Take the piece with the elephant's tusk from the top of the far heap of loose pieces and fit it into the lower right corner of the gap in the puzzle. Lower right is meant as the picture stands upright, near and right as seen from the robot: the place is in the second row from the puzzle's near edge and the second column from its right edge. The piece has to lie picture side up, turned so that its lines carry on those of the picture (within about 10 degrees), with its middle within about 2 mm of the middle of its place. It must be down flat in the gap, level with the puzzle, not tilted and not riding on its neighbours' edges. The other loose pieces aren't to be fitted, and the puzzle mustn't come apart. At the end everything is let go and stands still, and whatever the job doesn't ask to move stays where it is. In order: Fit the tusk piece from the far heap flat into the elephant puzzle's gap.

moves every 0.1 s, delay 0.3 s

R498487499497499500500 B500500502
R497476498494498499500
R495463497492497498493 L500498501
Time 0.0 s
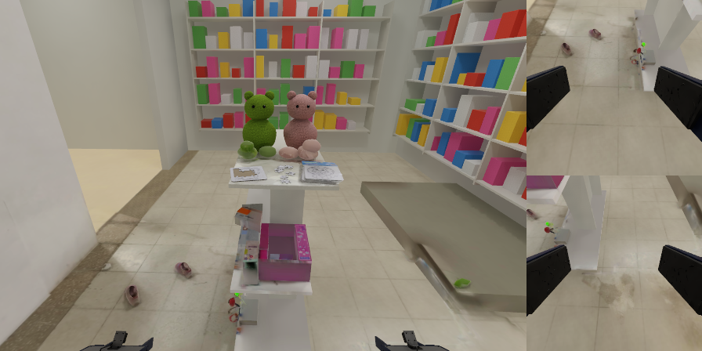C525 R596687369499566575600502500086e600640239 L406690371500566575600500500086e399640241 E500524

R493454496490497497493
R493450497490497497493
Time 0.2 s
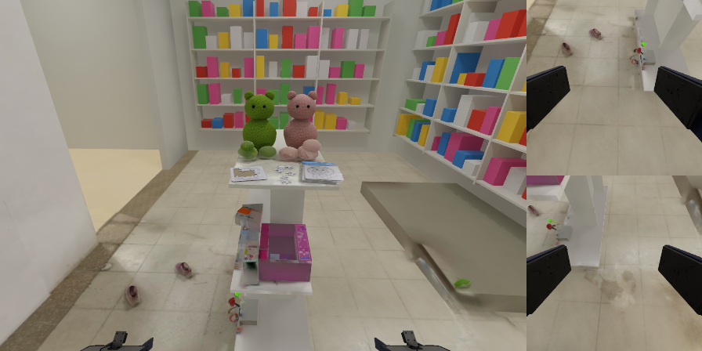C525 R594684368498569573600502501086e600640240 L406690371500566575600500500086e399640241 E500524

R494451497490497498494
R494451497489497498494
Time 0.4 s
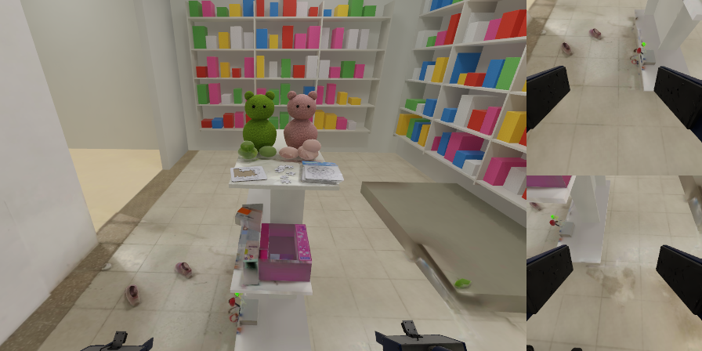C525 R593675367497573568600501503081e600639246 L406690371500566575600500500086e399640241 E500524

R494451497489496498495
R493450498490496498493
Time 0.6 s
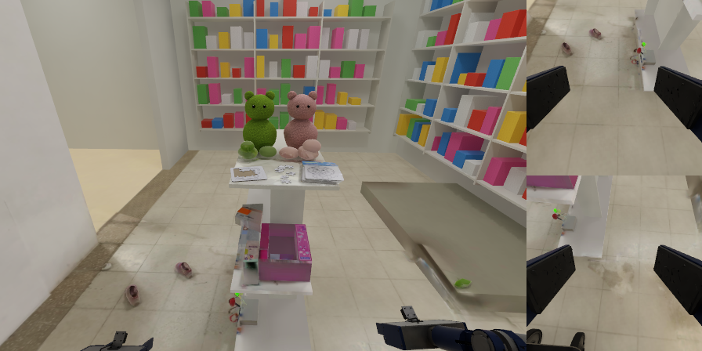C525 R591665367496578562600500506076e600638255 L406690371500566575600500500086e399640241 E500524

R494450497490497498495
R494450497490497498494
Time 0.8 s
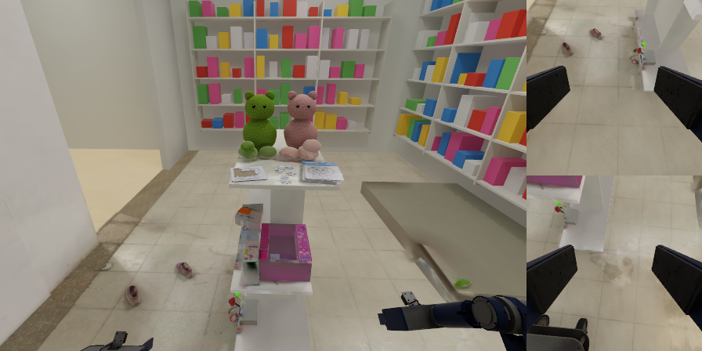C525 R589654366496583555600500509072e601634267 L406690371500566575600500500086e399640241 E500524

R493450497490497498495
R493449496490497498494
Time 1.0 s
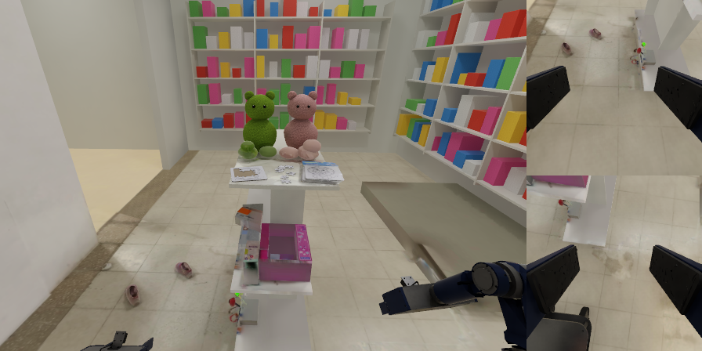C525 R587643366495587548599499512068e601628279 L406690371500566575600500500086e399640241 E500524

R494449496489497498495
R494448497490497498493
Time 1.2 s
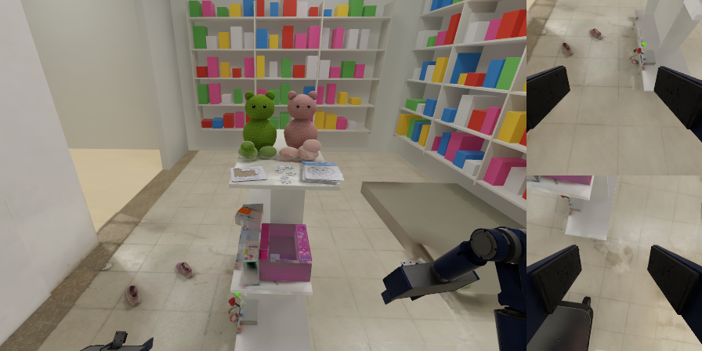C525 R586633365495591541599499514064e601619290 L406690371500566575600500500086e399640241 E500524

R493449496490497498495
R493449496490497498494
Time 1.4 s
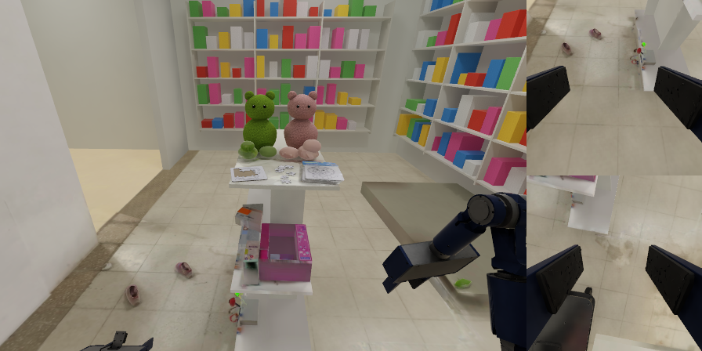C525 R584622364495594534599499517060e600609300 L406690371500566575600500500086e399640241 E500524

R493449496490496498495
R493449496489497498494
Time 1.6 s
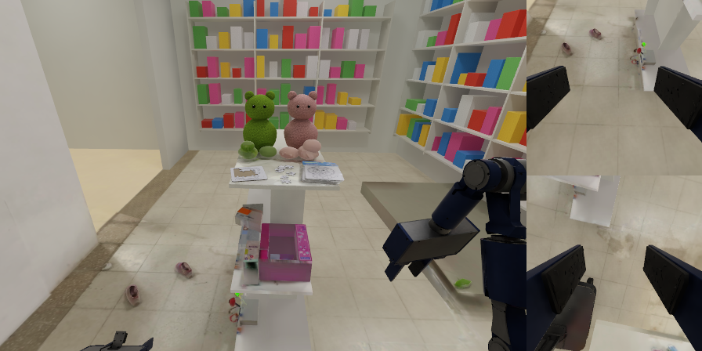C525 R582611363496596526598499520056e598598308 L406690371500566575600500500086e399640241 E500524

R493449496489497498495
R494449495490497498493
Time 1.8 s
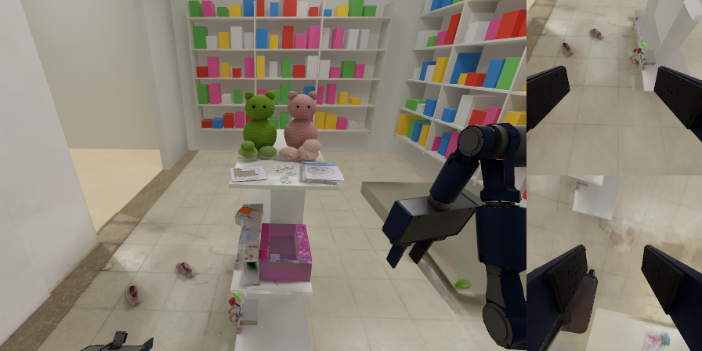C525 R580601363497598519597499523052e597586313 L406690371500566575600500500086e399640241 E500524

R493448495490497498495
R496470497494498498500
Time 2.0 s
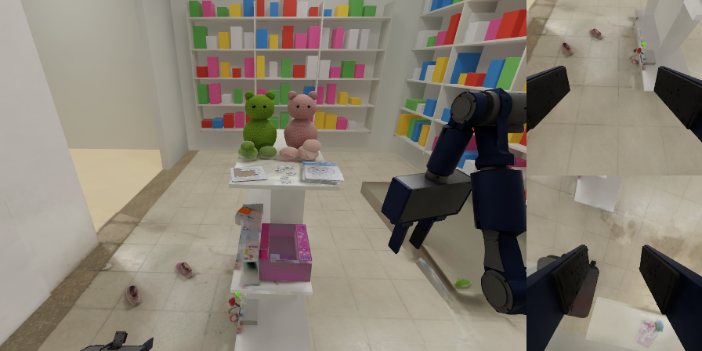C525 R578590362497599510597500525048e595572317 L406690371500566575600500500086e399640241 E500524

R500490498
R502500498
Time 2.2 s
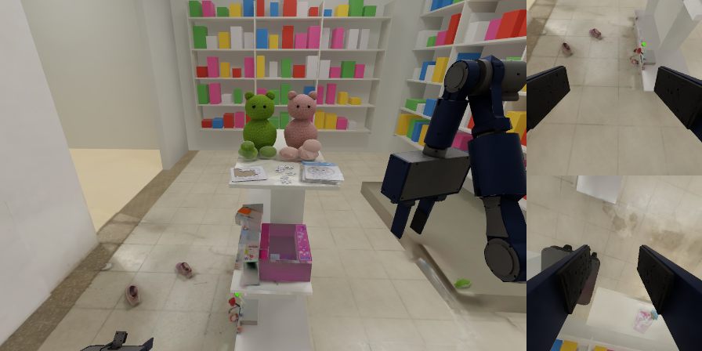C525 R577579361499600502596501528043e592559318 L406690371500566575600500500086e399640241 E500524

R502500499
hold
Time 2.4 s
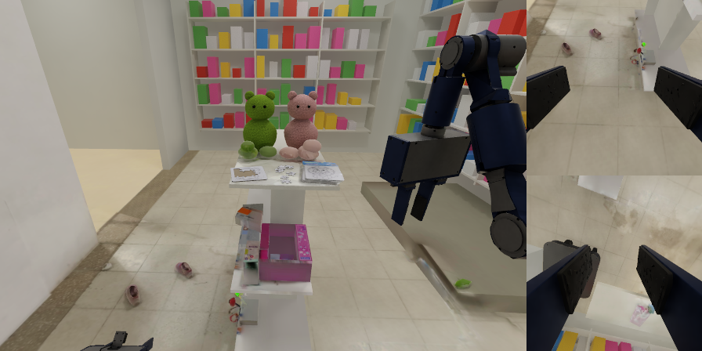C525 R575574361500600500596500529043e591551317 L406690371500566575600500500086e399640241 E500524

hold
hold
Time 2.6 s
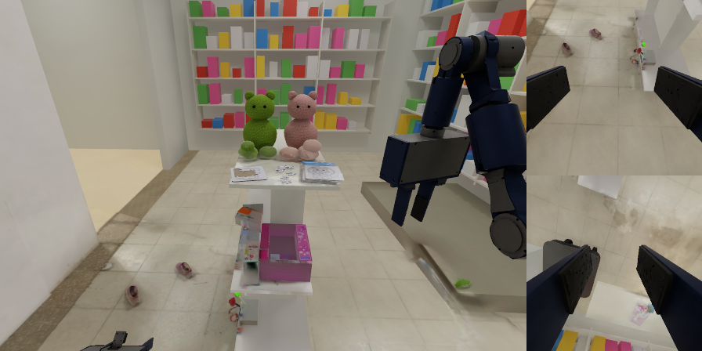C525 R576574361500600500596500529043e591551318 L406690371500566575600500500086e399640241 E500524

B505500502
B510500504
B515499505
B518499506
B519499506
B519499507
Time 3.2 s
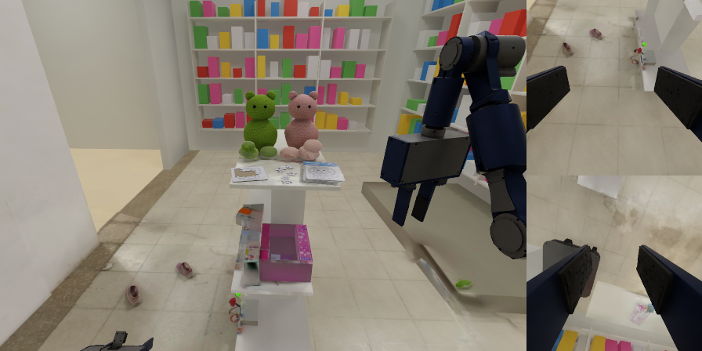C525 R576574361500600500596500529043e591551318 L406690371500566575600500500086e399640241 E500524

B518499507
B518498507
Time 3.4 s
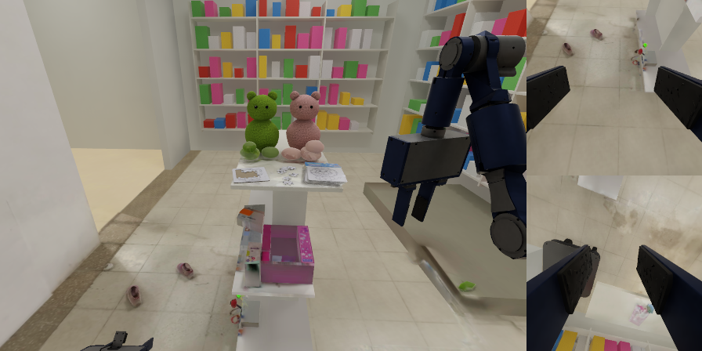C525 R576574361500600500596500529043e591551318 L406690371500566575600500500086e399640241 E500524

B518498507
B518498506
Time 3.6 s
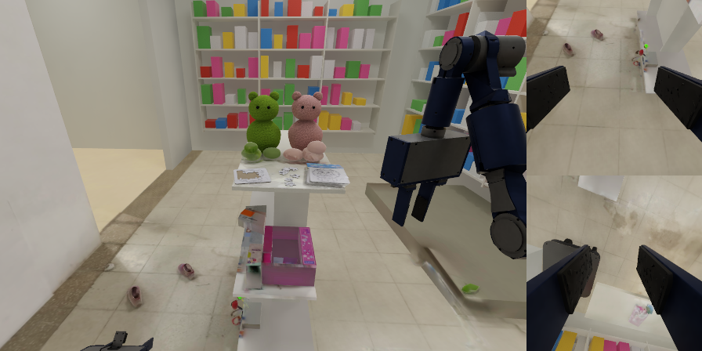C525 R576574361500600500596500529043e591551317 L406690371500566575600500500086e399640241 E500524

B519498507
B519499507
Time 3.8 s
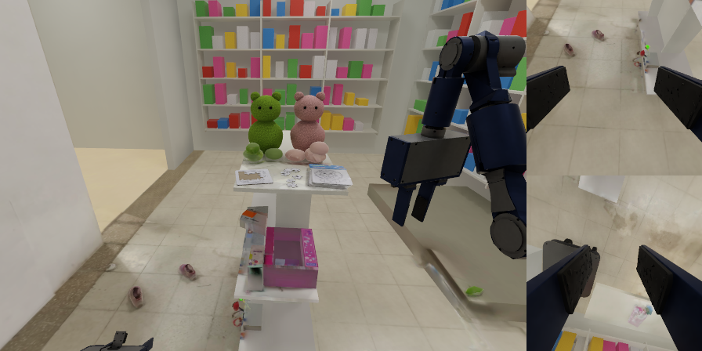C525 R576574361500600500596500529043e591551318 L406690371500566575600500500086e399640241 E500524

B519499507
B519498507
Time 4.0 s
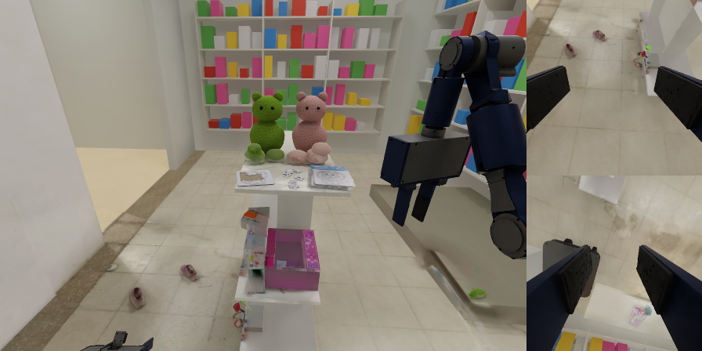C525 R576574361500600500596500529043e591551318 L406690371500566575600500500086e399640241 E500524

B519498507
B519498506
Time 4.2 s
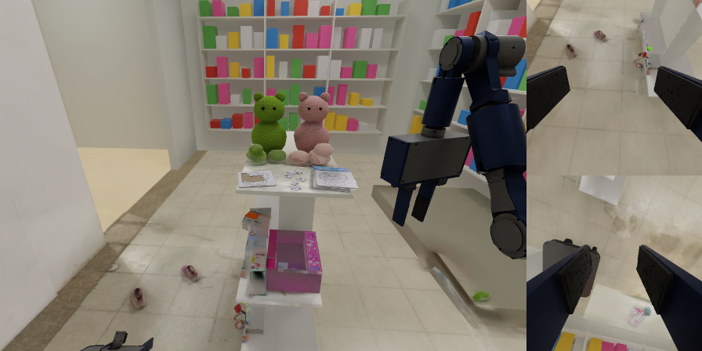C525 R576574361500600500596500529043e591551317 L406690371500566575600500500086e399640241 E500524

B518499506
B518499507
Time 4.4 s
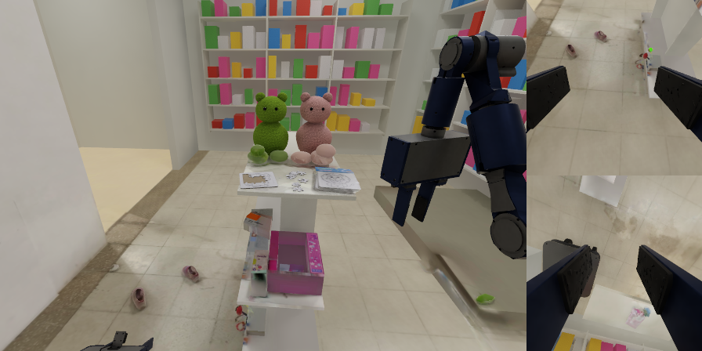C525 R576574361500600500596500529043e591551318 L406690371500566575600500500086e399640241 E500524

B518499507
B519499507
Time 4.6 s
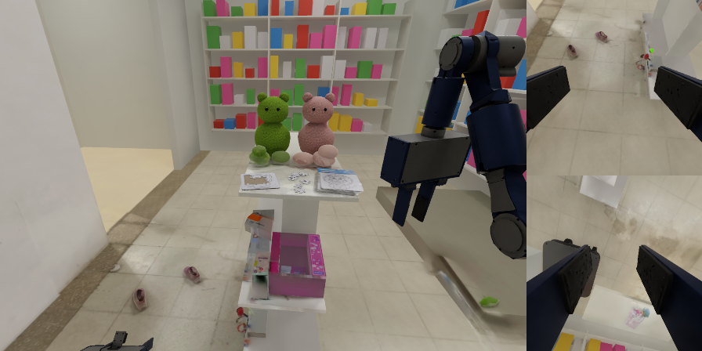C525 R576574361500600500596500529043e591551317 L406690371500566575600500500086e399640240 E500524

B519499507
B519499507
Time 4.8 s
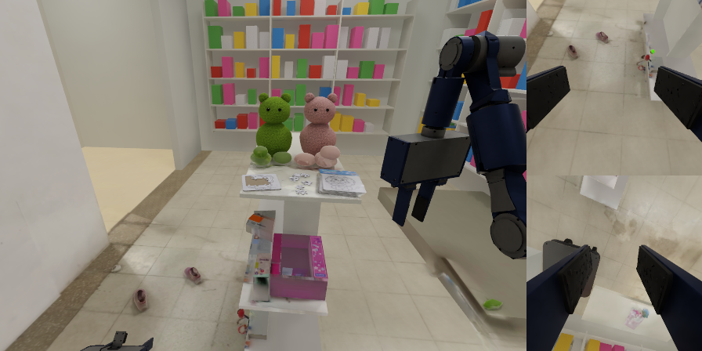C525 R576574361500600500596500529043e591551318 L406690371500566575600500500086e399640241 E500524

B519499506
B518499506
